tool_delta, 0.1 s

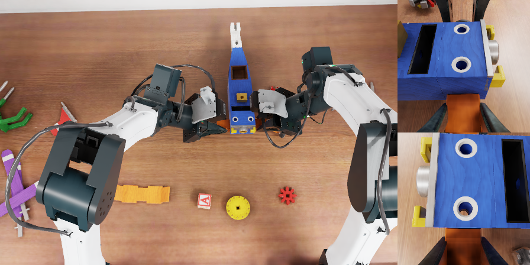R 145 829 340, -63 78 -3, -2 2 100, 26. L 48 829 337, 86 51 1, 3 -2 -100, 26. Camera 904, -1 93 36, 100 1 0

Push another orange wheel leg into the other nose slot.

R494495508501498499474 L491505504500501501474
